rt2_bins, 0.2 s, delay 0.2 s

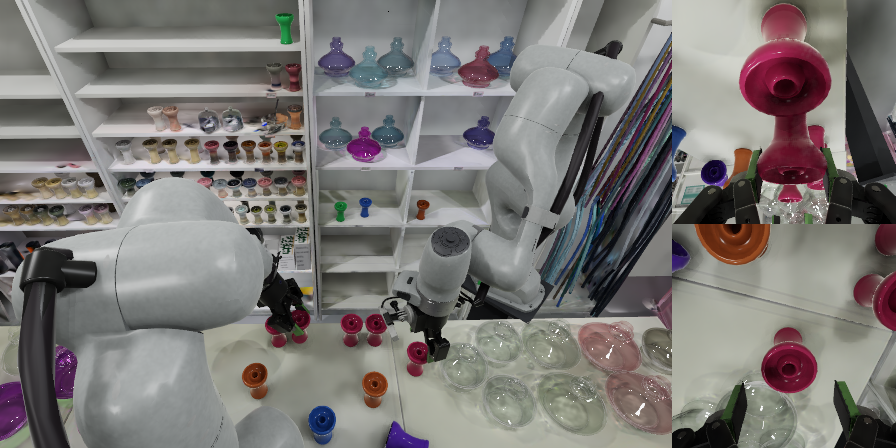R -4 -35 328, 1 0 -100, 88 -47 0, 80. L 259 121 319, -42 -27 -87, 53 -85 1, 55. Camera -206 473 1136, 53 -55 -65, -72 -69 0

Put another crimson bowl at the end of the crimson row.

0 128 128 128 128 128 128 23 128 128 128 128 128 129 212
